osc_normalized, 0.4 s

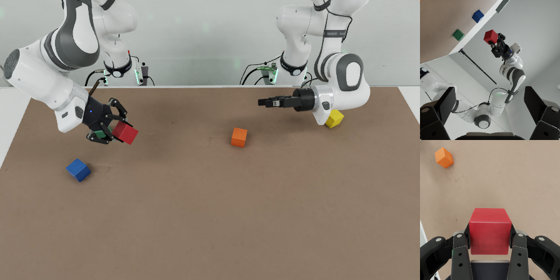R 518 -276 179, -6 54 -84, 78 -50 -38, 51. L 439 157 216, 8 -100 -1, 71 5 70, 88. Camera 1065 -45 893, -58 4 -81, 4 100 2

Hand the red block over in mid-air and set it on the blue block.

[0.083, -0.333, -0.046, -0.306, -0.025, 0.005, 0.75, 0.004, -0.010, 0.000, 0.000, 0.000, 0.000, -1.00]
